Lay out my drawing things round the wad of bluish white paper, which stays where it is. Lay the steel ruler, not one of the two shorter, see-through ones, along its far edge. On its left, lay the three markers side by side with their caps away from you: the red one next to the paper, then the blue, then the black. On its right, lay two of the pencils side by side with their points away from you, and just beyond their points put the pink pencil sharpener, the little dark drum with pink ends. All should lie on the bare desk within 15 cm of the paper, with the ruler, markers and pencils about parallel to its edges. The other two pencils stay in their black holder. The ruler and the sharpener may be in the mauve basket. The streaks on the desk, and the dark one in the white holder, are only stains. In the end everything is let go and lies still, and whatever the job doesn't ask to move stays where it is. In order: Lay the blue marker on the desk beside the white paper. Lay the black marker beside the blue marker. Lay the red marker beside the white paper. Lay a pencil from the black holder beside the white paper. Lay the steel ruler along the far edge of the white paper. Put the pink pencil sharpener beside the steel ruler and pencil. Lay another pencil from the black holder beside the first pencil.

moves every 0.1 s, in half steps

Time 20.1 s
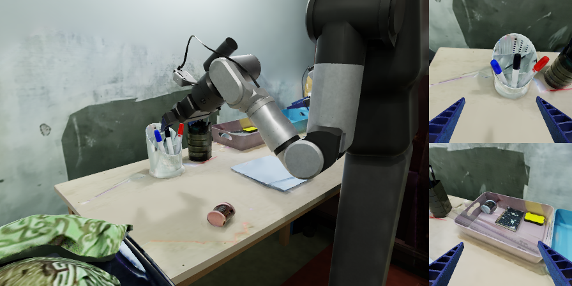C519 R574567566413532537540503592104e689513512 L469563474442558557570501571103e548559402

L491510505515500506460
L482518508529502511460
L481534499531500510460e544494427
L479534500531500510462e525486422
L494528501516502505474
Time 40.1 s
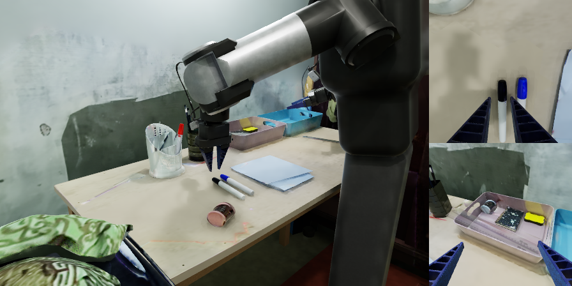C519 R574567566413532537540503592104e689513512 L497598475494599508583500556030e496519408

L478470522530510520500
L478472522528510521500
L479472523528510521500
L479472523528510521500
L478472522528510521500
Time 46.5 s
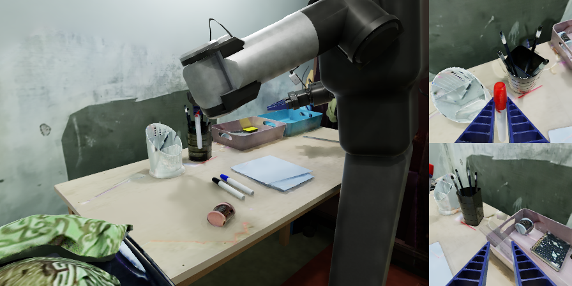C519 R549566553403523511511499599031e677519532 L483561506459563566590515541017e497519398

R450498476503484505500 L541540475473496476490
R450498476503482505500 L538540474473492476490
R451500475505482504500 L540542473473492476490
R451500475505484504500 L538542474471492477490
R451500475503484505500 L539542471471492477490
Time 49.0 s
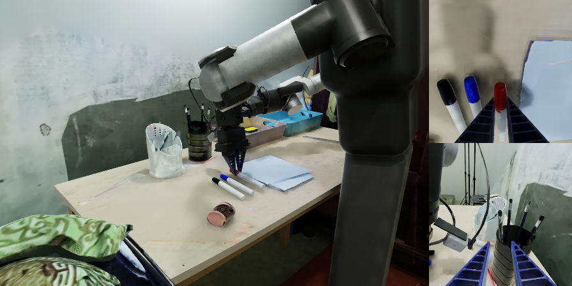C519 R502565529409505460460485590031e627526553 L517607482511598486581499559017e503523432

R493500495 L502512499e498492505
R494500497 L495504498
R498502497
hold
hold
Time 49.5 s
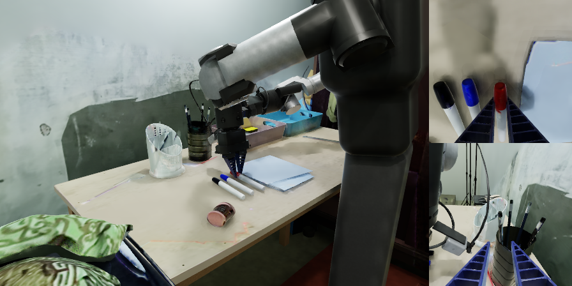C519 R502565529409505459459484590031e625526553 L517608482511598486581500559017e503522432

R477502488 L498498501500500500514
R460502481501500497500 L498496501500500500514
R466498485 L500498500500500500510
R477500492 L500484500
R482502492 L502474499
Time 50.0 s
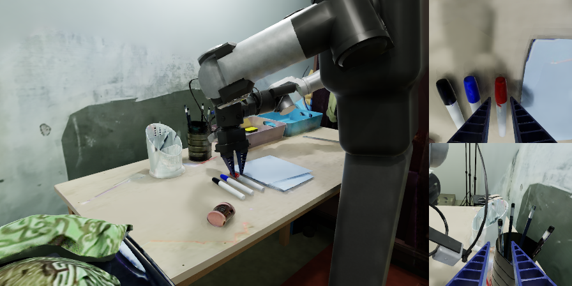C519 R495565526409506459459485590031e620527552 L516607481511598485581500559029e503522432

R484500493 L501474502
R485502494 L501480502
R488502495 L501482502
R491500496 L501484502
R492500498 L501486502e492482502
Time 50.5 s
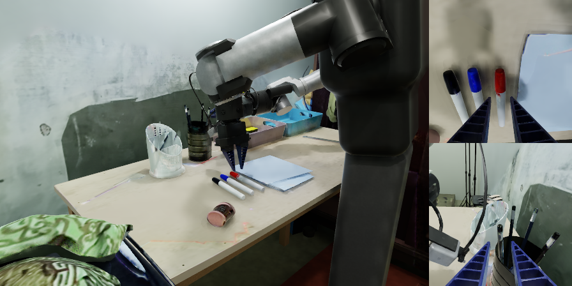C519 R492565525409506459459485590031e617527551 L517602482511598486581500559029e501519431

R491502496 L500486500e492480502
R491502496501500497500 L497488499
R494500497 L500492500
R496498497 L500494500
L500496500
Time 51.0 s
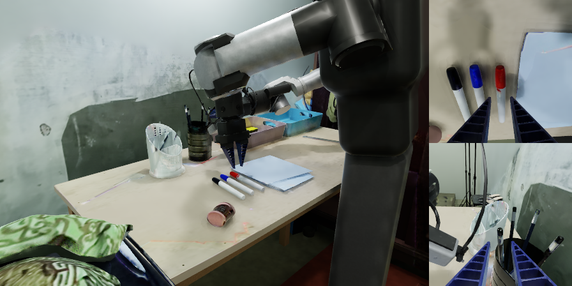C519 R490565524409507459459485590031e616527551 L516600482510598486581500559029e500517431

hold
hold
R500502500500500500469
R500500500500500500469
R500500500500498500484
hold
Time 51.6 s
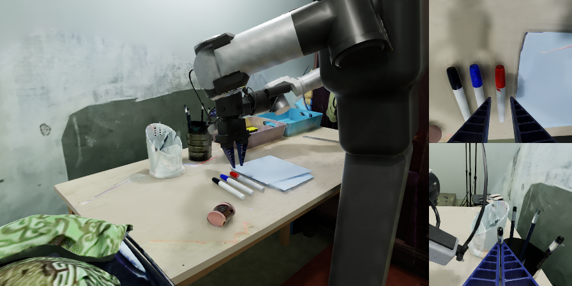C519 R490565524409507459458485590005e615527551 L516599482511598486581500559029e500516431

hold
hold
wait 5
R505470497 L500500500500500500509
R510440494 L500500500500500500509
R509422492 L500500500500500500505
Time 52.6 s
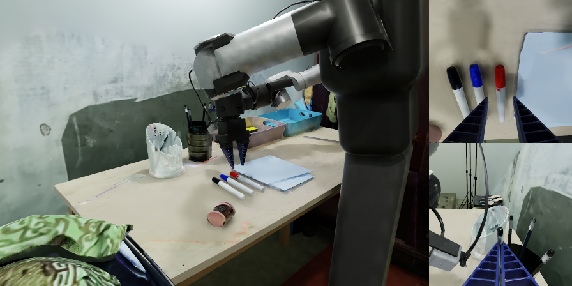C519 R491560524409508459458485589005e618524553 L516599482511598486581500559037e500516431

R505448493
R507450492
R510438494
R509424492 Le497488504
R508450493 Le496486505
